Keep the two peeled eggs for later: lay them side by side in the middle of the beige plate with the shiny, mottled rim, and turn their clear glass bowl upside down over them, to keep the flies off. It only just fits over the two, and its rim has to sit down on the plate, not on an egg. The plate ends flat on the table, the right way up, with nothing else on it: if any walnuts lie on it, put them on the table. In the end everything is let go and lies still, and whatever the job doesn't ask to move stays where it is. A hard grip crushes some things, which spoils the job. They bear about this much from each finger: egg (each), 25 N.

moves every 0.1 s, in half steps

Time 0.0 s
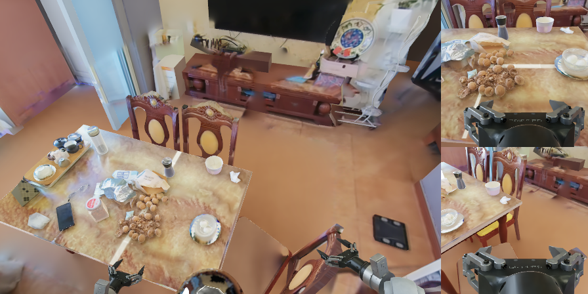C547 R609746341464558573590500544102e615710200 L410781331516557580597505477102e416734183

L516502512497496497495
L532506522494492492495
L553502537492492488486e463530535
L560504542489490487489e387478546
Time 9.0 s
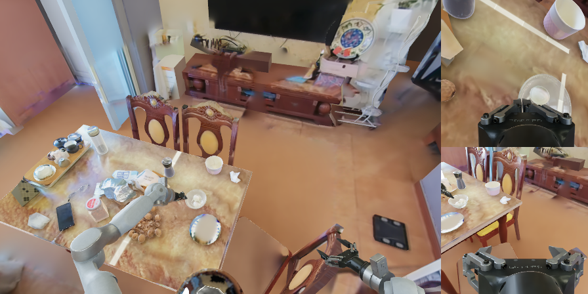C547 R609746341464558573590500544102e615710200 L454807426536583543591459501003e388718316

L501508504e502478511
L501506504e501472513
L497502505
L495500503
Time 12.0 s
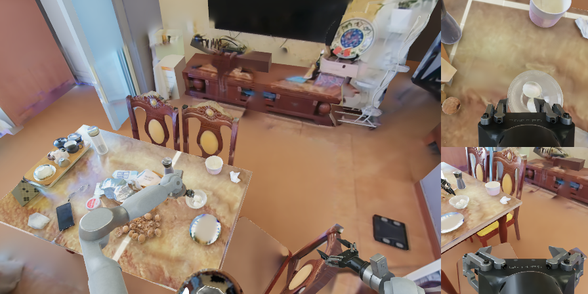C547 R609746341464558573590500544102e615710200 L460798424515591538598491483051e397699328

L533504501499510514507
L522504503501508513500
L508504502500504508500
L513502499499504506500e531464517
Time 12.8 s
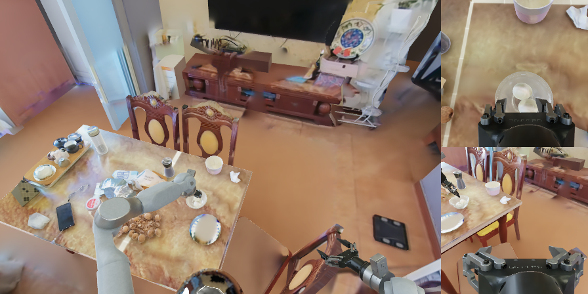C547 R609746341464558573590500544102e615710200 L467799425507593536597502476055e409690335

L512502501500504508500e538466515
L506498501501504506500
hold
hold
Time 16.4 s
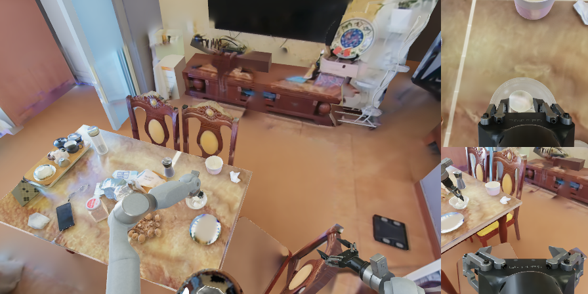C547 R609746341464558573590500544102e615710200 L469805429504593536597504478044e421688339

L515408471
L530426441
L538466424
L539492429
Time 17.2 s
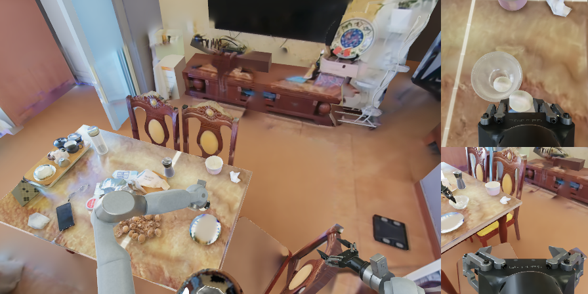C547 R609746341464558573590500544102e615710200 L480796405504593536597504478044e414677335

L528518439e484520498
L523528444e482534500
L522536441
L514536456
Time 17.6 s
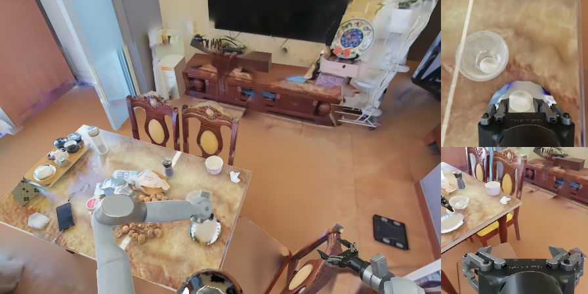C547 R609746341464558573590500544102e615710200 L485802393505593536597504478044e412682335

L504536474
L498534483e490536500
L499528485e490536500
L500520490
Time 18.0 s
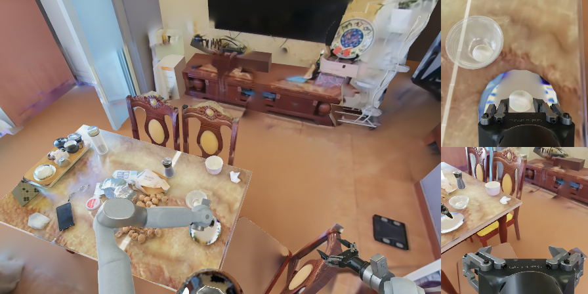C547 R609746341464558573590500544102e615710200 L485809389505593536597504477044e411688335

L500508498
L498506502
L496510501
L496512501
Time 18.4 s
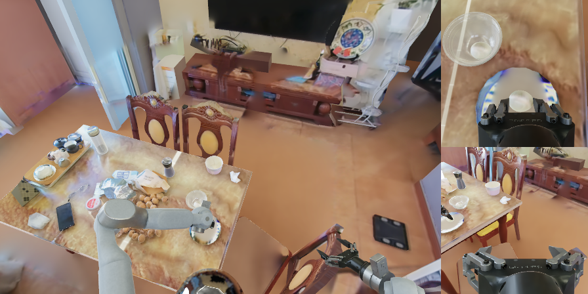C547 R609746341464558573590500544102e615710200 L486811388505593536597504478044e411689335

L496512501
L495510503
L495510503
L497506503
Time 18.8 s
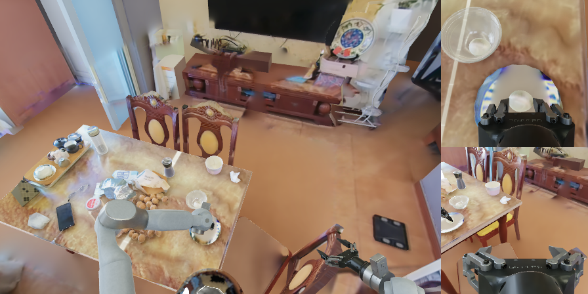C547 R609746341464558573590500544102e615710200 L485813388505593536597504478044e411691335

L497502503
L497502503e494508499
L497500503
L495500503
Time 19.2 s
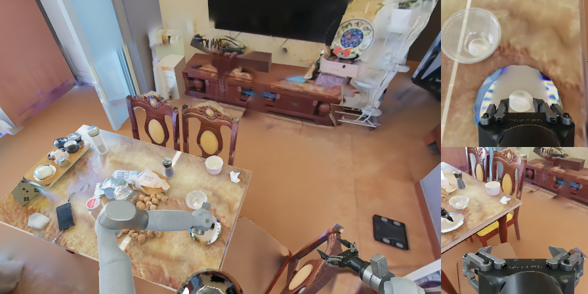C547 R609746341464558573590500544102e615710200 L486813388505593537597504477044e411692335

L495500503
L495500503
L495500503
L495500503
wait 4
L500498500
L502496498
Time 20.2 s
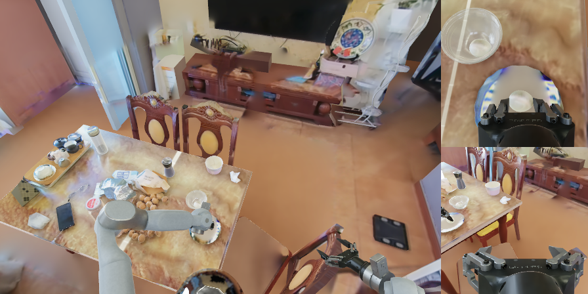C547 R609746341464558573590500544102e615710200 L485813388505593537597504478044e411691335

L502496498500500500514
L502498498500500500512
L504498499500500500509
L504498499
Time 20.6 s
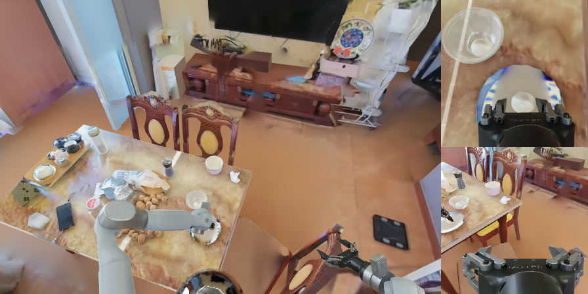C547 R609746341464558573590500544102e615710200 L485813388504593536597504478055e411691335

L504498499
L504498499
L504498499
L503480497498496498500
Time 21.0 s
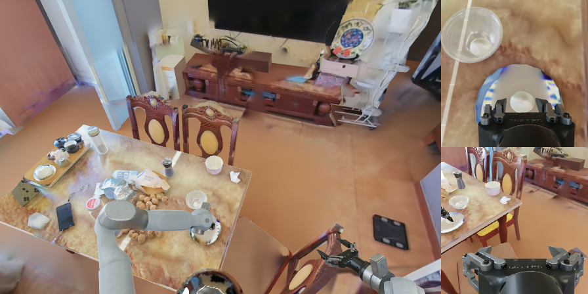C547 R609746341464558573590500544102e615710200 L485813387504593536598504478055e410691335

L501464494497492497500
L495434503495486497500
L488418506491482496500
L481432537493482494500e467506484
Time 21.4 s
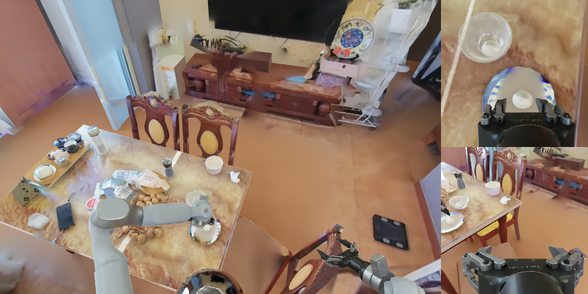C547 R609746341464558573590500544102e615710200 L484800388503595531599501488055e407686334

L473460557495484495500e474530490
L469484556493484496500
L469490563495484497500
L468500569495482497500e507534504
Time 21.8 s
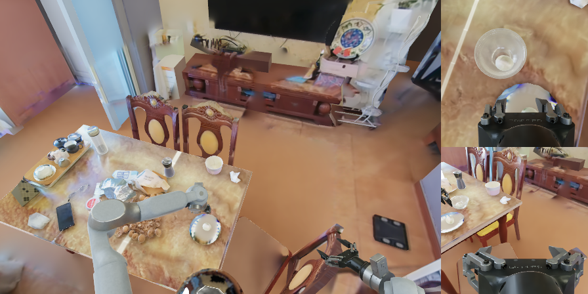C547 R609746341464558573590500544102e615710200 L478796399503596527600498499055e406690333

L468504569493482496500e507544504
L473512557493486496500
L476510550497488497500
L479510538497490497500
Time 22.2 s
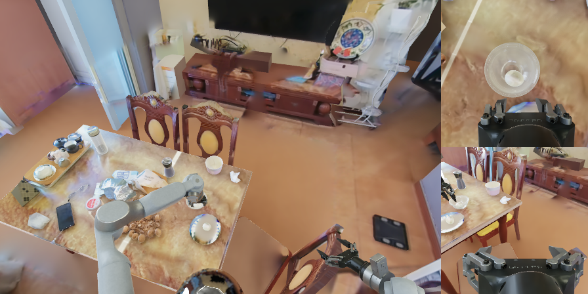C547 R609746341464558573590500544102e615710200 L473798410502597523600496508055e408696334

L485508529497492497500e508532502
L488506526498492498500e506536499
L493506515498494500500
L493506513
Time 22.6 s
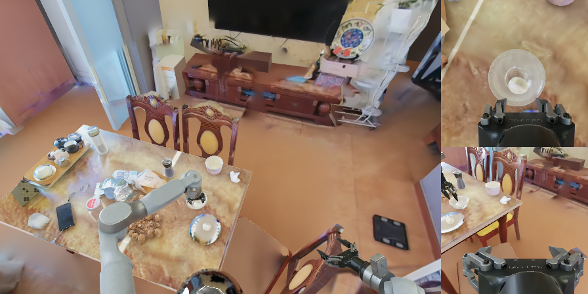C547 R609746341464558573590500544102e615710200 L471799413502598521599495512055e409700334

L495506511498498498500
L493508511498496498500e502524498
L493506511e502526498
L494506509498496500500
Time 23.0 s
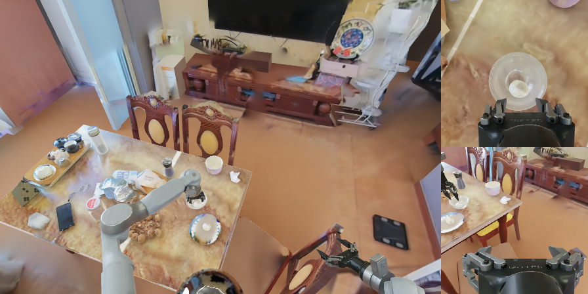C547 R609746341464558573590500544102e615710200 L470800416503598521599494514055e410704334

L493506511
L496504507
L497504503
hold
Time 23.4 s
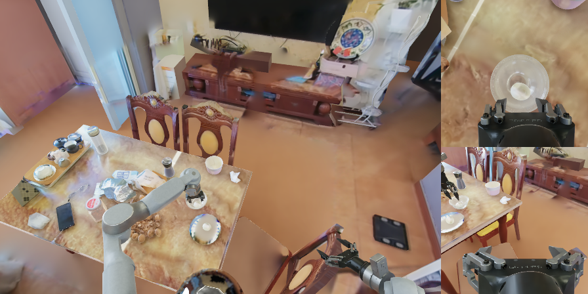C547 R609746341464558573590500544102e615710200 L469801417502598520599495515055e411704335

hold
hold
L501516504504504499500
L500530508508510500500
L497540503504508501500
